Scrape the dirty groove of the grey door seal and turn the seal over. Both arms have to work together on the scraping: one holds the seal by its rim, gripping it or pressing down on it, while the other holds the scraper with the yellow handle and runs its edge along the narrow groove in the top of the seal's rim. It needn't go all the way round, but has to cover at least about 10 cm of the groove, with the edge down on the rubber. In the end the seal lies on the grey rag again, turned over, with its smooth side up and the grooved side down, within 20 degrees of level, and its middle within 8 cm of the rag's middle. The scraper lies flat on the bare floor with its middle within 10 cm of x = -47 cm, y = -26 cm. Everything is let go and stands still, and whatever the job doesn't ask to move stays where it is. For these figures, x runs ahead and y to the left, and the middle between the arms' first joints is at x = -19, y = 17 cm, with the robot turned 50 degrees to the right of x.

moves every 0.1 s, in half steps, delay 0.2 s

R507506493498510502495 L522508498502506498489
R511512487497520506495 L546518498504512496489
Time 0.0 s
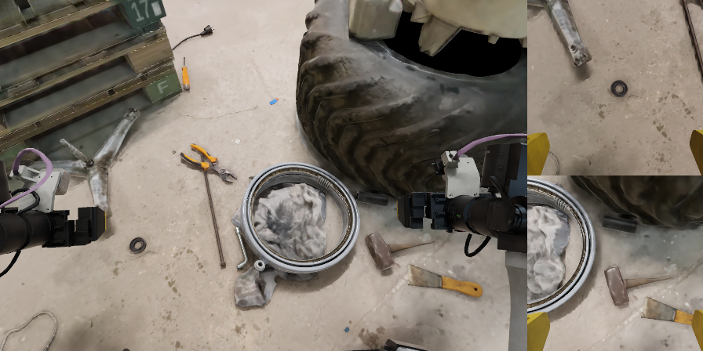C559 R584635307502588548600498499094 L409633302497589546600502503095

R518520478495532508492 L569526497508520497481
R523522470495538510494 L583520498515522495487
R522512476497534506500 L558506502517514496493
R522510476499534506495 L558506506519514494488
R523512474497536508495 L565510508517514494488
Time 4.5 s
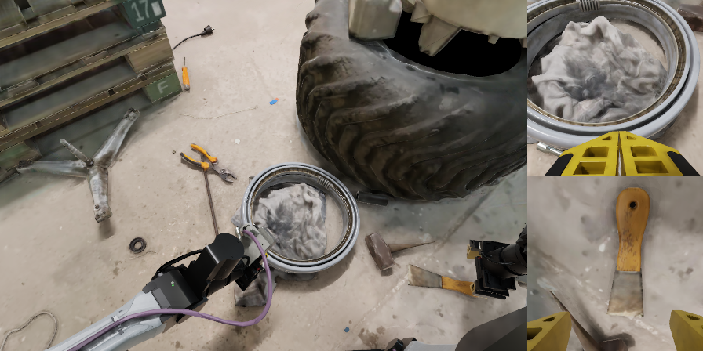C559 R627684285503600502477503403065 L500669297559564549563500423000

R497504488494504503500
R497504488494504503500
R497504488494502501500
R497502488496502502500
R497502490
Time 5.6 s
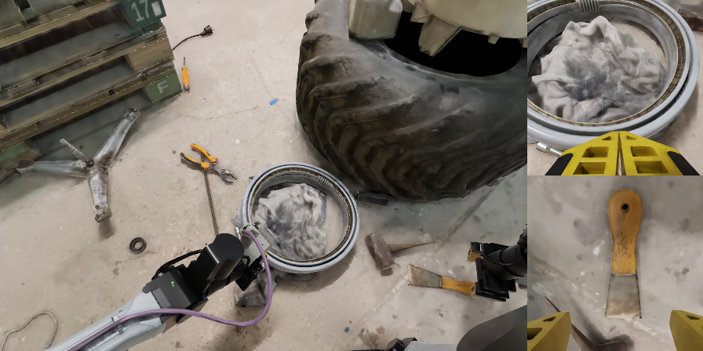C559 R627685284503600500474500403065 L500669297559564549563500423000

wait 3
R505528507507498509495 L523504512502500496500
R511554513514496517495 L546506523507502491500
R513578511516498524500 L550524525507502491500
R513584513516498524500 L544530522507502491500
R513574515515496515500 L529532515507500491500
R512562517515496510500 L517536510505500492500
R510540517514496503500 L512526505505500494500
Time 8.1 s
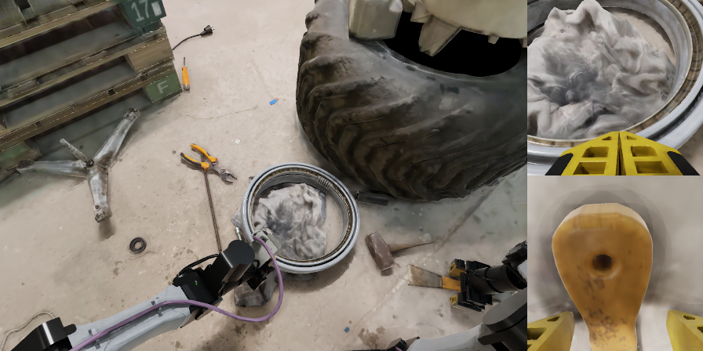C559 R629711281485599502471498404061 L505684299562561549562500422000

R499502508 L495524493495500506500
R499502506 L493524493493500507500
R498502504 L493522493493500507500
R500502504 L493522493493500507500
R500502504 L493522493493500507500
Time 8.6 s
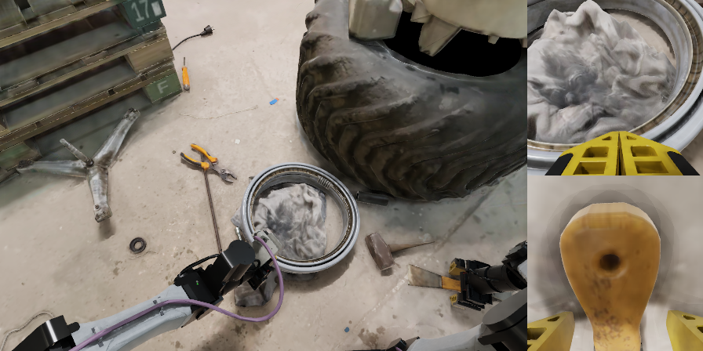C559 R629711281485599503472499404061 L506684300562560550562500422000

R500502504 L493522493495500508500
R500502504 L493522493495500508500
R500502504 L491522493493500507500
R500502504 L491522493493500507500
R500502504 L491520493493500507500
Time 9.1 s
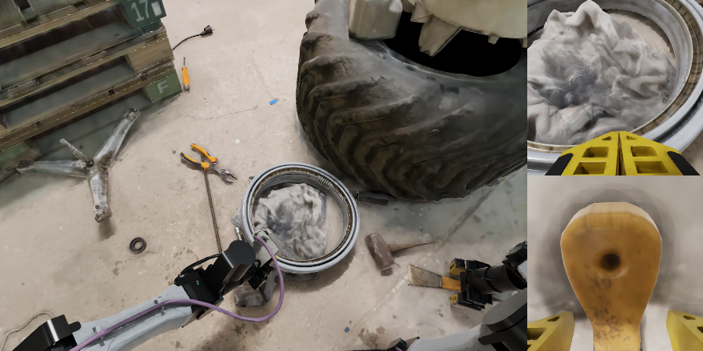C559 R629711281485599504472499404061 L506685300562560550562500422000

R500502504 L491520493493500507500
R500502504 L491520493493500507500
R500502504500500502460 L491520493493500507500
R500502504500500502460 L491520493493500507500
R502502504500500500460 L491520493493500507500
R506502503500500498469 L491520493493500507500
R506502501500500498469 L491520493493500507500
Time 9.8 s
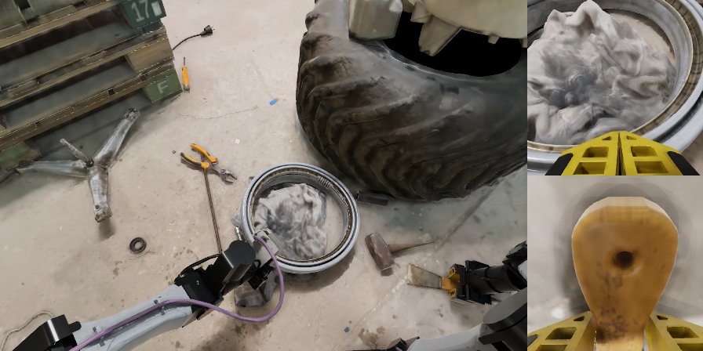C559 R628711281483598504472498404032 L506685300562560550562500422000

R506502501500500498469 L491520493493500507500
R498478504502496496490 L491520493493500507500
R487454507505490492490 L491520493493500507500
R479420512507484489490 L491520493493500507500
R469388513510478485490 L491520493493500507500
R451364511512472483490 L491520493493500507500
R439356508512466483490 L491520493493500507500
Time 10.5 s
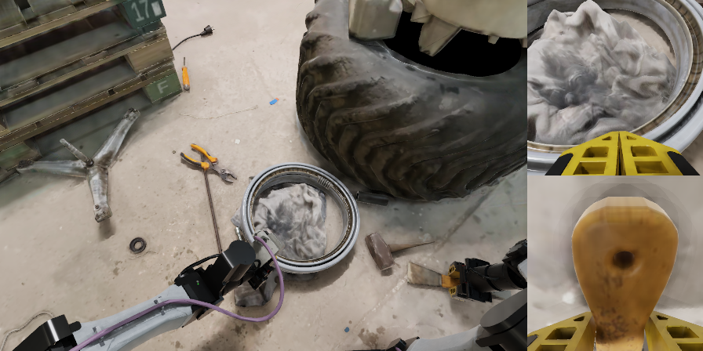C559 R626705284486599507477504403032 L506685300562560550562500422000

R429362509512462481490 L491520493493500507500
R421370508512458481490 L491520493493500507500
R417384508514456479490 L491520493493500507500
R419394506514456479490 L491520493493500507500
R423400507516458477490 L491520493493500507500
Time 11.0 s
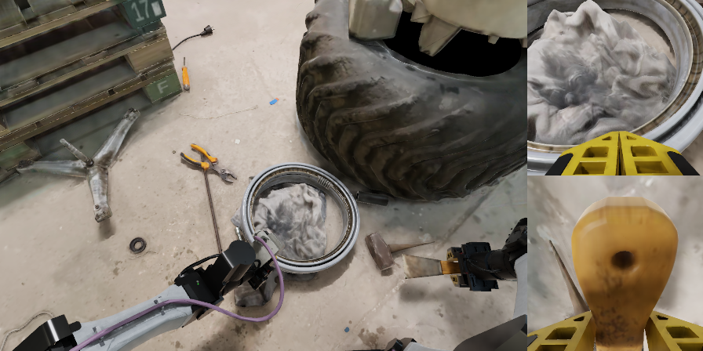C559 R615684289494599515500515401032 L506685300562560550562500422000

R425402509516458475490 L491520493493500507500
R427406509519458474490 L491520493493500507500
R429408507519460474490 L491520493493500507500
R433414508519460472490 L491520493493500507500
R437418508521462470490 L491520493493500507500
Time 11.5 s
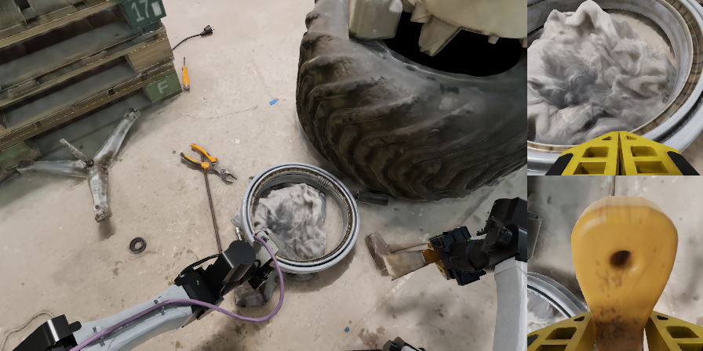C559 R598668293498597526532525409032 L506685300562560550562500422000

R439422508521462470490 L491520493493500507500
R441426508523464470490 L491520493493500507500
R445428511525464468490 L491520493493500507500
R447432511527466468490 L491520493493500507500
R448434513529466469490 L491520493493500507500
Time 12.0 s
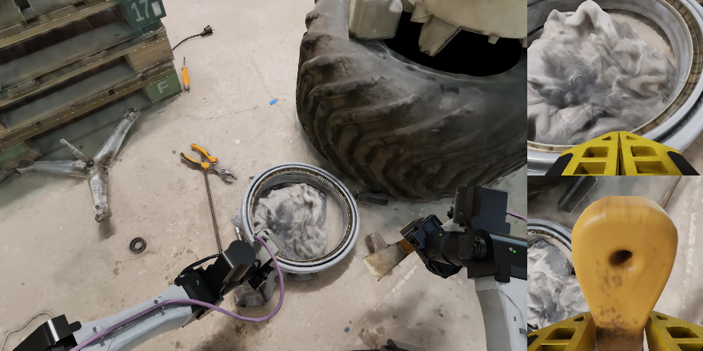C559 R580656297499593537564529429032 L506685300562560550562500422000

R450434519533466469490 L491520493493500507500
R451436525535466469490 L491520493493500507500
R451438527537466471490 L491520493493500507500
R451440529539468472490 L491520493493500507500
R451442531541466474490 L491520493493500507500
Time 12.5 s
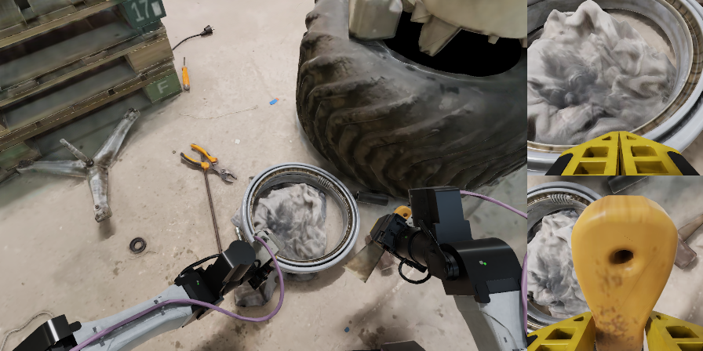C559 R564652300498589545585525454032 L506685300562560550562500422000

R450446535543466474490 L491520493493500507500
R450452535543466476490 L491520493493500507500
R450460535541466476490 L491520493493500507500
R450466535538468478490 L491520493493500507500
R452466536536470477490 L491520493493500507500
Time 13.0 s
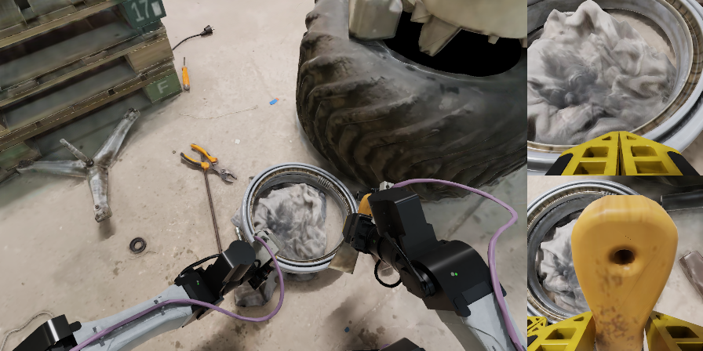C559 R550648304493581558597519485032 L506685300562560550562500422000

R456466536536472481490 L491520493493500507500
R475466530529482487490 L491520493493500507500
R481466526529486489490 L491520493493500507500
R482464522527488489490 L491520493493500507500
R480466520525488490490 L491520493493500507500
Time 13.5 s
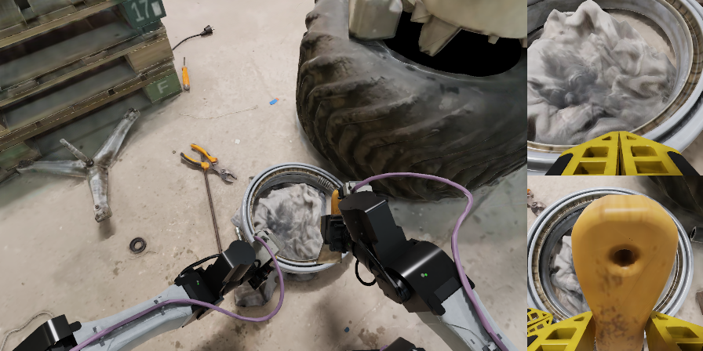C559 R540649308488576564599510507032 L506685300562560550562500422000

R484468519525490492490 L491520493493500507500
R490468517523494494490 L491520493493500507500
R490468515523494494490 L491520493493500507500
R492466515520496496490 L491520493493500507500
R492466515520496496490 L491520493493500507500
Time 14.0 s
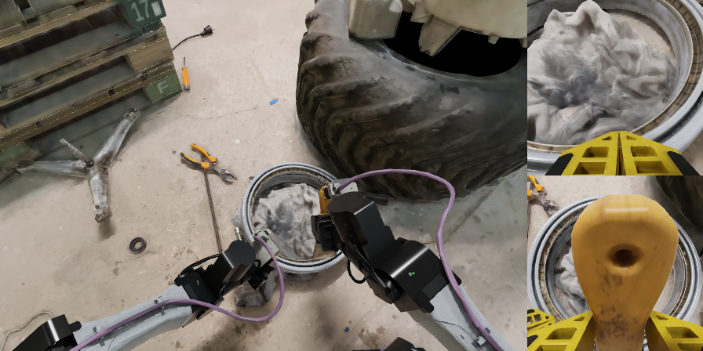C559 R535649309485573566598504518032 L506685300562560550562500422000

R492468515520496496490 L491520493493500507500
R495466514520498498490 L491520493493500507500
R499466512520500500490 L491520493493500507500
R505468511518504500490 L491520493493500507500
R507470509516504500490 L491520493493500507500
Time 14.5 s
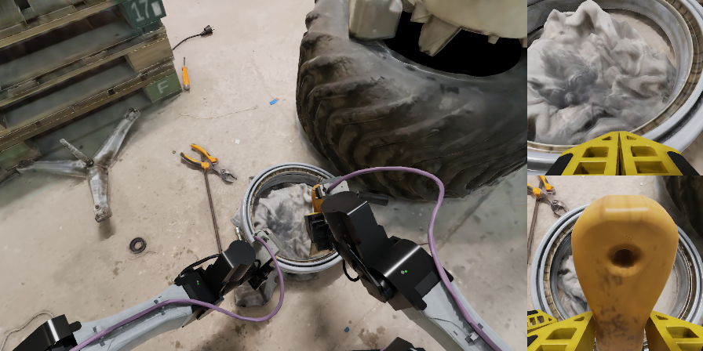C559 R533649310483572567597502524032 L506685300562560550562500422000

R507468507516506502490 L491520493493500507500
R509468507516506502490 L491520493493500507500
R507470507514506501490 L491520493493500507500
R508476503510504503490 L491520493493500507500
R506482501506502503490 L491520493493500507500
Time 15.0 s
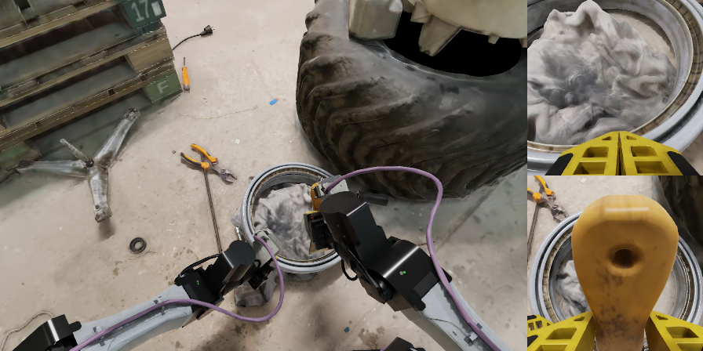C559 R533647312484569570597500523032 L506685300562560550562500422000

R502490500 L491520493493500507500
R500496500 L491520493493500507500
L491520493493500507500
L491520493493500507500
L491520493493500507500
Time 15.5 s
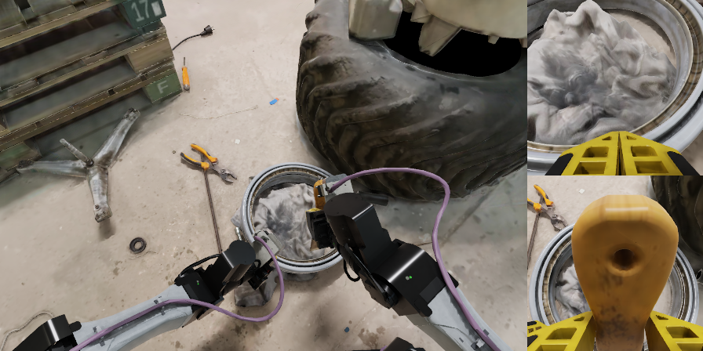C559 R533645312484567573598500522032 L506685300562560550562500422000

R498492522508504505490 L491520493493500507500
R494486542515506510490 L491520493493500507500
R492482560523510514490 L491520493493500507500
R493486570525512516490 L491520493493500507500
R496500584523516514490 L491520493493500507500
R499506596523518516490 L491520493493500507500
R500506582521518514490 L491520493493500507500
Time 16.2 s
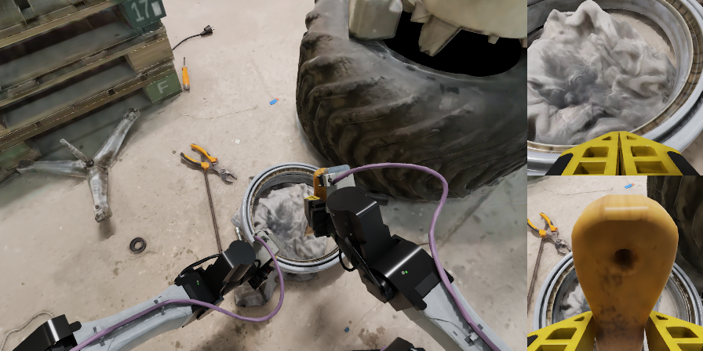C559 R532642321483557581598505518032 L506685300562560550562500422000

R504506583521518514490 L491520493493500507500
R504504587523520516490 L491520493493500507500
R507504577521518516490 L491520493493500507500
R508512581521520516490 L491520493493500507500
R508512583520520518490 L491520493493500507500
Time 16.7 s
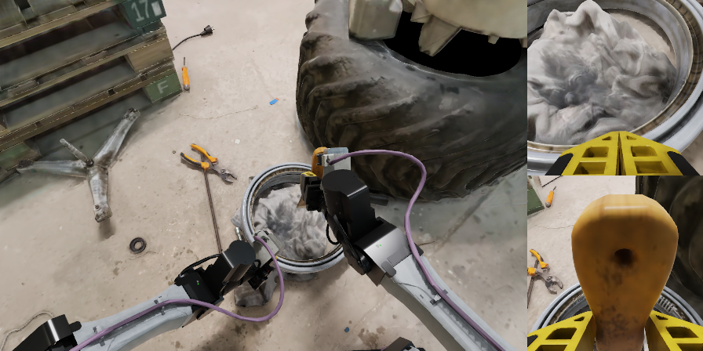C559 R532644337489546588599510508032 L506685300562560550562500422000

R507508573519518516490 L491520493493500507500
R509514577519518516490 L491522493493500507500
R508510581521520516490 L491520493493500507500
R508506565517516514490 L491520493493500507500
R508508567517516514490 L491522493493500507500
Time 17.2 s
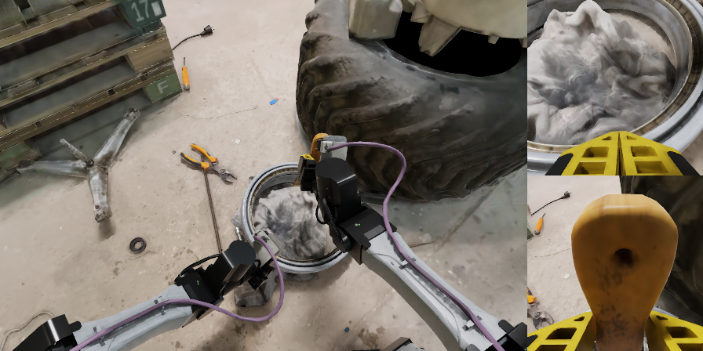C559 R533648350495537593599516499032 L506685300562560550562500422000

R505496573521516516490 L491520493493500507500
R506498583524518518490 L491522493493500507500
R506508583522520518490 L491520493493500507500
R505512573521518516490 L491522493493500507500
R504510567519516514490 L491522493493500507500
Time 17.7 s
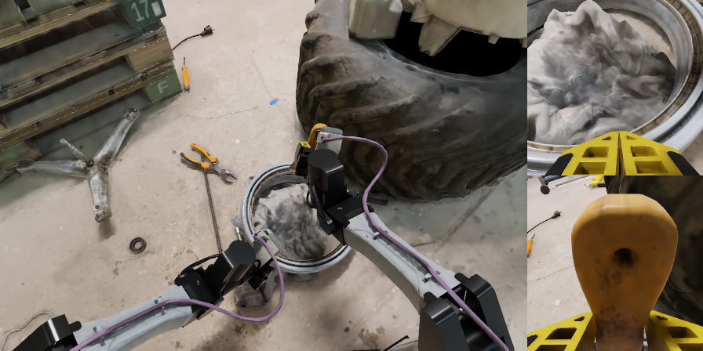C559 R534654363502530595597521491032 L506685300562560550562500422000

R503514553517512512490 L491522493493500507500
R502522540513508509490 L491522493493500507500
R501530526509506509490 L491522493493500507500
R500536518505504507490 L491522493493500507500
R497536512502500504490 L491522493493500507500
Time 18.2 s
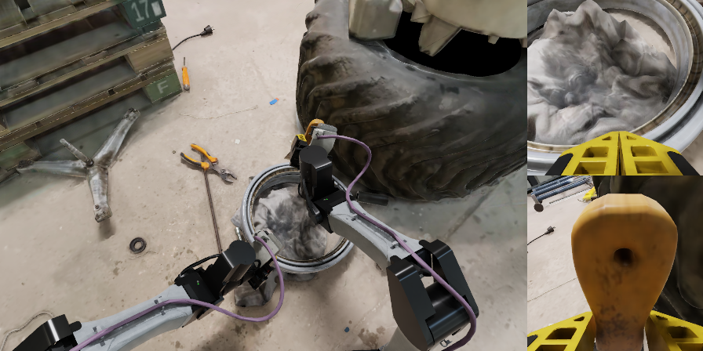C559 R533659371507524597596525487032 L506685300562560550562500422000

R493540505500498504490 L491522493493500507500
R480538504496486502490 L491522493493500507500
R464536502494472501490 L491524493493500507500
R447528503494460501490 L491524493493500507500
R438524500496452502490 L491524493493500507500
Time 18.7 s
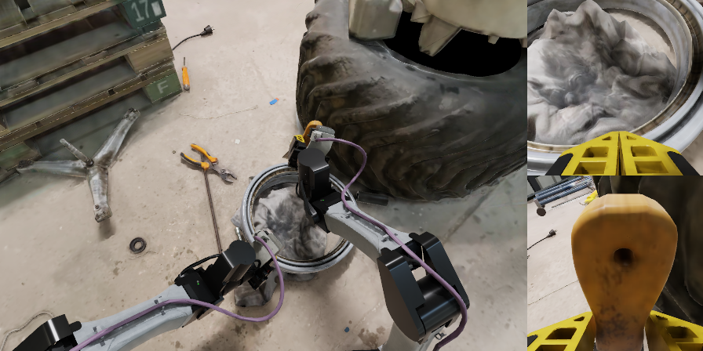C559 R532661372505522597596527489032 L506685300562560550562500422000

R436520498496450500490 L491524493493500507500
R436516494496448500490 L491524493493500507500
R435514490496448498490 L493524493493500507500
R435510488498448498490 L491524493493500507500
R433506483498448496490 L491524493493500507500
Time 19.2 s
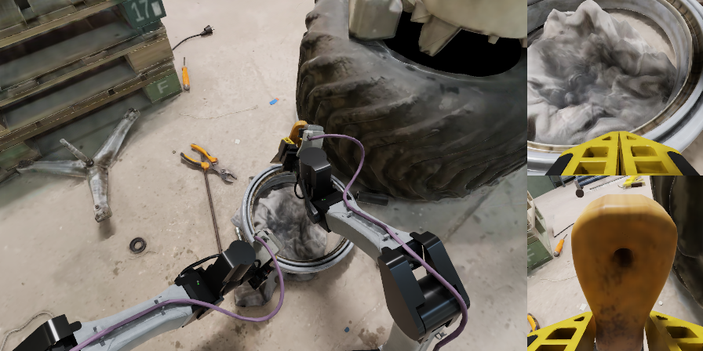C559 R520662371477524594595528515032 L506685300562560550562500422000

R434502479500448496490 L491524493493500507500
R434498475500448496490 L491524493493500507500
R432498471500446496490 L491524493493500507500
R433498465501446494490 L493524493493500505500
R433500461501446494490 L493524493493500505500
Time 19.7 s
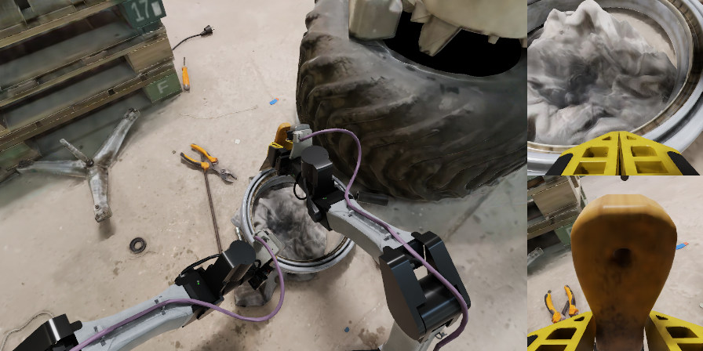C559 R510661367453523585587527541032 L506685300562561550562501422000

R438500456503448494490 L491524493493500505500
R438500452503446494490 L491524491493500505500
R443502448501450494490 L491522491493500505500
R447504445499452494490 L491522491493500505500
R466490458497464494490 L491522491493500507500
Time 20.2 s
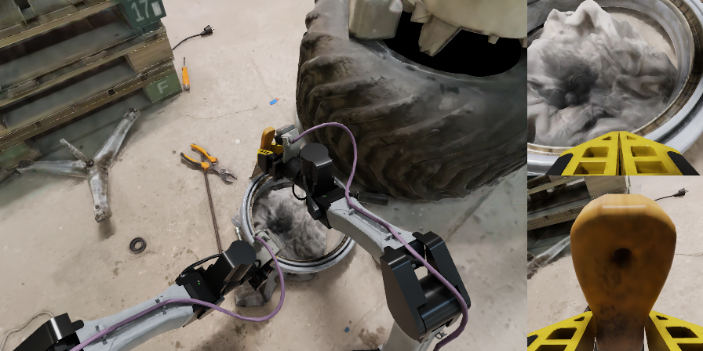C559 R501659361432523570574522564032 L506685300562561550562501422000

R479476468494474495490 L491522491493500507500
R485458464505472492490 L491522491493500505500
R490442461517468492490 L491522491493500505500
R490442455529464489490 L491522491493500507500
R490448455535460487490 L489524491493500507500
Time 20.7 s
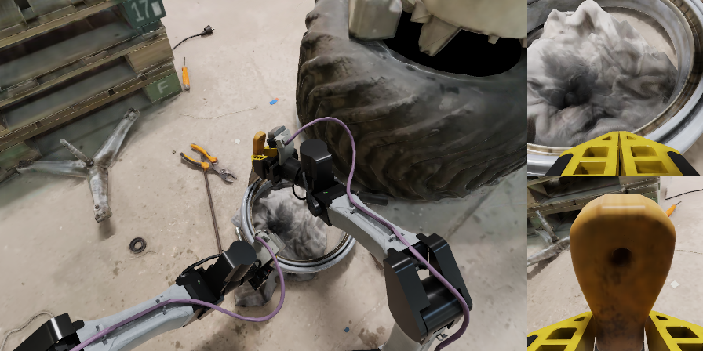C559 R497657356424525559564518575032 L506685300562560550562501422000

R494468459535464487490 L489524491493500507500
R498486462531466487490 L489524491493500507500
R497504470523476492490 L489524491493500507500
R499518474515482495490 L489524491493500507500
R498524482508488499490 L489524491493500507500
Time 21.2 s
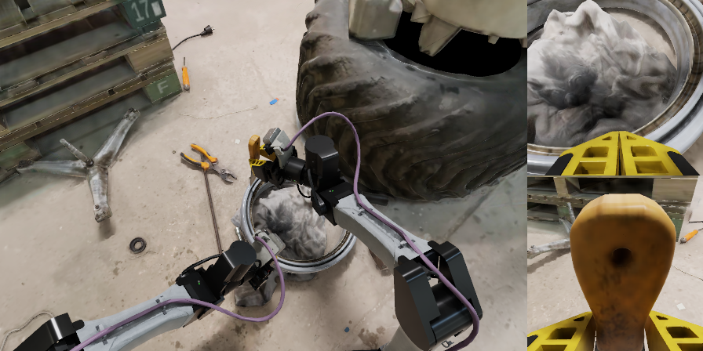C559 R496652351416521549550498587032 L506685300562560550562501422000

R497526488504492500490 L489524491493500507500
R499524494 L489524491493500507500
R498532496498498502490 L489524491493500507500
R507534511494508503490 L489524491493500507500
R515536528490520503490 L489524491493500507500
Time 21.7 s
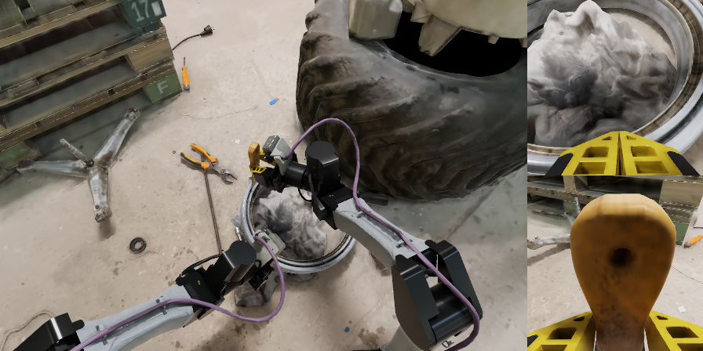C559 R496655349415519548548494587032 L506685300562560550562501422000

R528534543487532505490 L489524491493500507500
R535534550485540507490 L489524491493500507500
R543534550485544509490 L489524491493500507500
R547536551485544509490 L489524491493500507500
R551536549487546509490 L489524491493500507500
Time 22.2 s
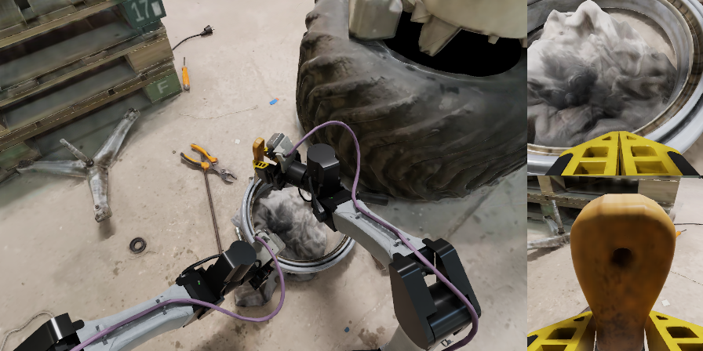C559 R499656354422519560561497580032 L506685300562560550562501422000

R556536548489546509490 L489524491493500507500
R560536544489548509490 L489524491493500507500
R560536540491548507490 L489526491493500507500
R563536536491550507490 L489524491493500507500
R565536532493550507490 L489524491493500507500
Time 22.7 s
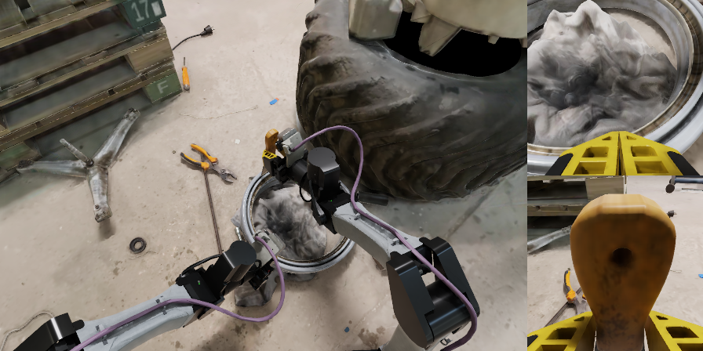C559 R509658363443519580582502558032 L506685300562560550562501422000

R564536526493548505490 L487526491493500507500
R558536522493546505490 L487526491493500507500
R545532516495536506490 L487526491493500507500
R539530512496530504490 L487526491493500507500
R529532507496526504490 L487526491493500507500
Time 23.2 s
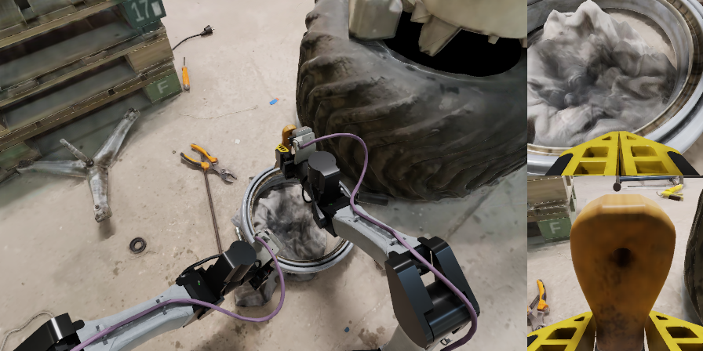C559 R519660367466519592594504534032 L506685300562560550562501422000

R524532504496522504490 L487526491493500507500
R520530502496520504490 L487526491493500507500
R516532502496516502490 L487526491493500507500
R514534499496516502490 L487526491493500507500
R512538497494518501490 L487524491493500507500
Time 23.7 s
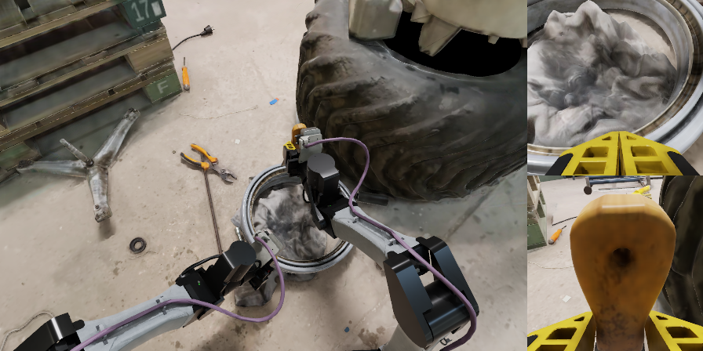C559 R525661369482519596598504518032 L506685300562560550562501422000

R508538497494514501490 L487526491493500507500
R504534498494508501490 L487526491493500507500
R502532498496504502490 L487524491493500507500
R500532500 L487524491493500507500
R498530500 L487526491493500507500
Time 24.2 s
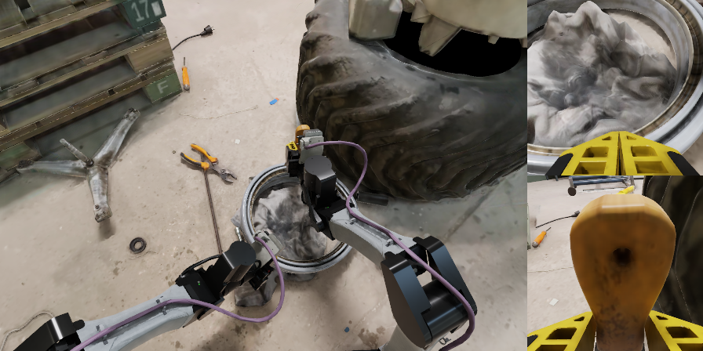C559 R527662369489519598599504510032 L506685300562560550562501422000

R496530500 L487526491493500507500
R496524498 L487524491493500507500
R496514498 L487526491493500507500
R496512498 L489524491493500507500
R496512500 L487524491493500507500
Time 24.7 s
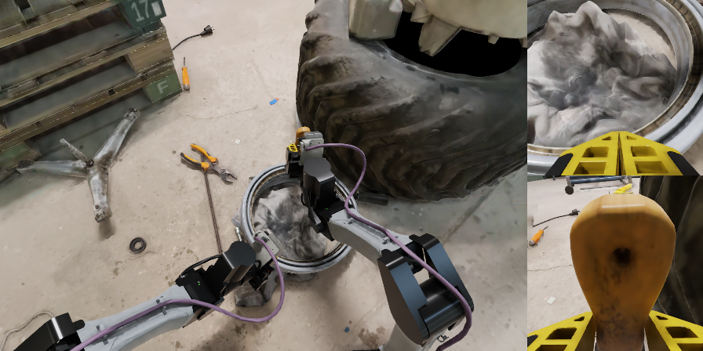C559 R528664369490519598599505509032 L506685300562560550562501422000

R496512500 L489524491491500507500
R496510498 L489524491491500507500
R496510498 L489524491491500507500
R496510498 L489524491491500507500
R496510498 L489524491491500507500
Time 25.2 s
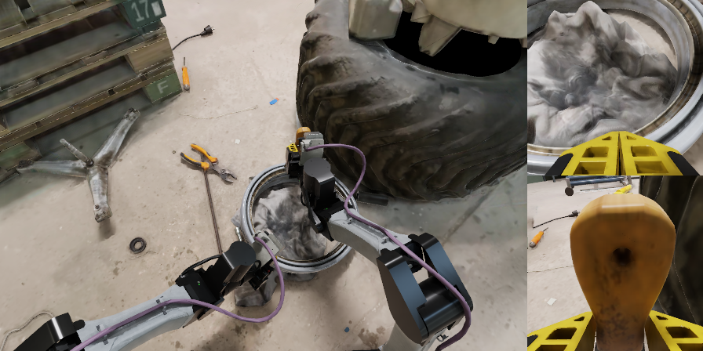C559 R528664369490519598599506509032 L506685300562560550562501422000

R496510498 L489524491491500507500
R498510498 L489524491491500507500
R498510498 L489524491491500507500
R498510498 L489524491491500507500
R498510498 L489524491491500507500
R498508498 L489524491491500507500
R498508498 L489524491491500507500
R498508498 L489524491491500507500
R498508498 L489524491491500507500
R498508498 L489524491491500507500
R500508500 L489524491491500507500
R500488500 L489524491491500507500
R500468500 L489524491491500507500
R500438498 L489524491491500507500
R500410496 L489524491491500507500
R503410494 L489524491491500507500
R526388476497504506490 L487498489491500507514
R554362461495508510490 L485472487493500507511
R555352471505510513490 L485472490493500507520
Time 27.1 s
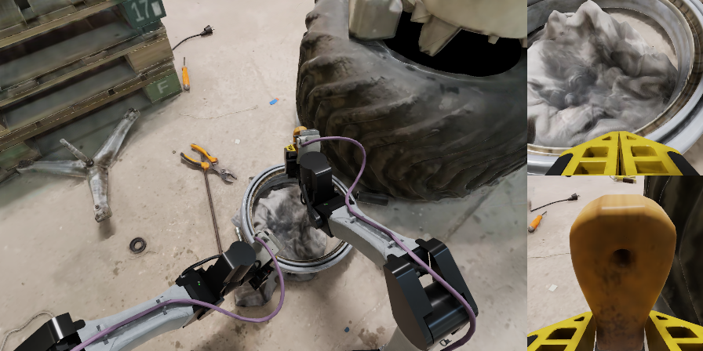C559 R526666367489533594599502511032 L507685300563560550562501421003

R541356490517508514490 L482476494495498506511
R552388487511512513490 L483458504498492502507
R567416470499512512490 L485436509500488502500
R585408454495516512490 L483418512500486502500
R572394467505514513490 L488418517502486496500
